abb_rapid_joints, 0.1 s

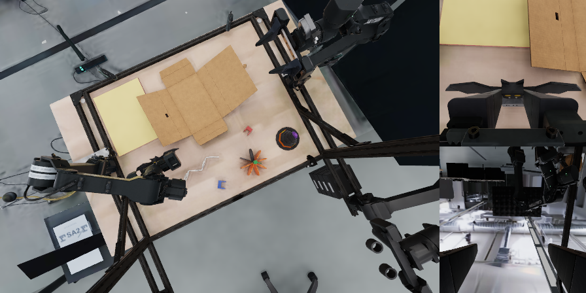R joints 0 24 46 -23 0 -1, 5 -232 377, 1 100 -4, -100 1 -2, 80. L joints -36 98 75 -84 -23 47, -88 227 131, 47 0 -88, 4 -100 2, 26. Camera -201 4 871, 8 -3 -100, -43 -90 -1
T_ROB_R: MoveAbsJ [0.2,24.5,46.0,-23.5,0.2,-1.3], vmax, fine, tool0;
T_ROB_R: g_MoveTo 79.8;
T_ROB_L: MoveAbsJ [-35.9,98.2,74.5,-83.7,-22.9,47.4], vmax, fine, tool0;
T_ROB_L: g_MoveTo 25.6;

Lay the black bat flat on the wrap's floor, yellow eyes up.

T_ROB_L: MoveAbsJ [-25.5,94.8,74.7,-77.9,-17.7,45.0], vmax, fine, tool0;
T_ROB_L: g_MoveTo 0.0;
